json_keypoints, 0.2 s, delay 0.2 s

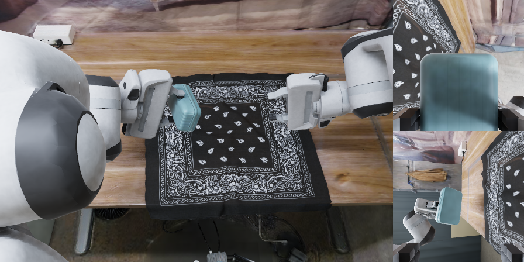R 477 -123 229, 1 97 -23, 1 -23 -97, 78. L 492 129 219, 20 -91 -37, 27 -31 91, 73. Camera 2 86 881, 53 -1 -85, -2 -100 0
{"right": {"points": [475.5, -239.4, 256.7, 476.9, -111.2, 276.2, 477.6, -134.2, 180.9]}, "left": {"points": [467.5, 238.4, 262.7, 504.1, 115.1, 261.1, 479.3, 143.8, 176.3]}}

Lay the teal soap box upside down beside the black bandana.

{"right": {"points": [484.8, -211.4, 228.9, 485.5, -88.8, 271.2, 485.3, -94.3, 173.3]}, "left": {"points": [476.8, 140.6, 231.7, 484.3, 18.1, 266.0, 480.2, 23.8, 181.0]}}
